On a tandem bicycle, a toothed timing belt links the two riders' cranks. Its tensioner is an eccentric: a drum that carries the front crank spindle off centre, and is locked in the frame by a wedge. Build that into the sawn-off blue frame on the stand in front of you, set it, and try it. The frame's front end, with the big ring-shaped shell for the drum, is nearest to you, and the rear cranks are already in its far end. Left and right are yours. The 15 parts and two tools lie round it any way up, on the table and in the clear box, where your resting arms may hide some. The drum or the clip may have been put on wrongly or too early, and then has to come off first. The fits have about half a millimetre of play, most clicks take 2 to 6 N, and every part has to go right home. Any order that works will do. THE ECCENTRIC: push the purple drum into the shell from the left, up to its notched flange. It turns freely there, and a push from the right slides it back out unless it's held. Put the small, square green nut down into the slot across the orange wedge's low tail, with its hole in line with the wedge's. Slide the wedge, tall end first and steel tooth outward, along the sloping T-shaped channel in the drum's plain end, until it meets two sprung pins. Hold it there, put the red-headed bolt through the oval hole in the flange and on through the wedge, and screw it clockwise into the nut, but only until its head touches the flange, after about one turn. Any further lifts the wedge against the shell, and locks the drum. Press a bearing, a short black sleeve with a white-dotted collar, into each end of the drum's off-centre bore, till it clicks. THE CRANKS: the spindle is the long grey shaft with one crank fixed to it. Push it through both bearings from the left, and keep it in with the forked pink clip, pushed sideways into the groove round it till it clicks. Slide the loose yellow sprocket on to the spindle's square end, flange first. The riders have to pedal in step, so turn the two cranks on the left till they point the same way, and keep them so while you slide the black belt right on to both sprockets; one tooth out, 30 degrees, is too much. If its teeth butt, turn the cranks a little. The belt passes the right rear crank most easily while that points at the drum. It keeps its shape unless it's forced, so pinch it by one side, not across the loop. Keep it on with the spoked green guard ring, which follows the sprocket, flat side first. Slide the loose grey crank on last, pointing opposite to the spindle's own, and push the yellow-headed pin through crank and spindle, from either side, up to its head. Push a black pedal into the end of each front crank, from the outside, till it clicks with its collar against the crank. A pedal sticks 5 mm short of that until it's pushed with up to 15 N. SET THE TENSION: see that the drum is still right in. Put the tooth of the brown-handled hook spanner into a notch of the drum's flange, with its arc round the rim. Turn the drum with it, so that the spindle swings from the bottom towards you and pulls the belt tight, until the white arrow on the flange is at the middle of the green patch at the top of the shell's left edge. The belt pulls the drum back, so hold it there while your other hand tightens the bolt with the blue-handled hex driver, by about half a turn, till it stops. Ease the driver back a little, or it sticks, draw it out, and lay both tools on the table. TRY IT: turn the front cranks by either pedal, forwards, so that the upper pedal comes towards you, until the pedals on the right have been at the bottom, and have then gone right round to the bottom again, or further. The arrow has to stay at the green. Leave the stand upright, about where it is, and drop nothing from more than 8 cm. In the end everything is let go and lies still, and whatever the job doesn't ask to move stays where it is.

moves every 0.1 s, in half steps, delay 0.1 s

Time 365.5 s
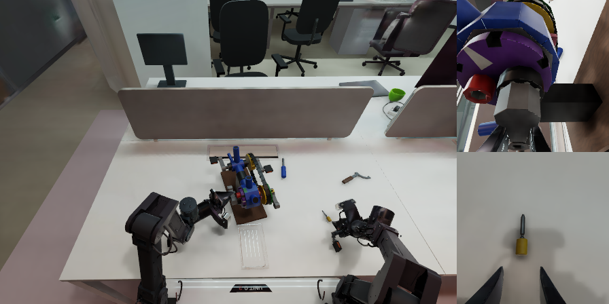C548 R607713347479578559594500534033 L505691367585503553499600496017

L505498495
L505498495
L505498495
L505498495
L505498495
L505498495
L505498495
L505498495
L505498495
R496512511 L505498495
R491524520 L505498495
R493526523502504498500 L505498495
R499516520502504498500 L505498495
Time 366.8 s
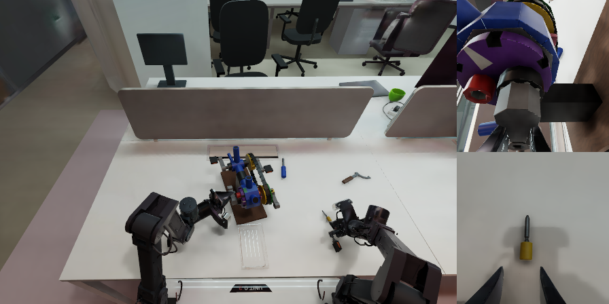C548 R605716348478578558594502534033 L505691367585503553499600496017

R501512518 L505498495
R500512516 L505498495
R500510514 L505498495
R502510512 L505498495
R502510512 L505498495
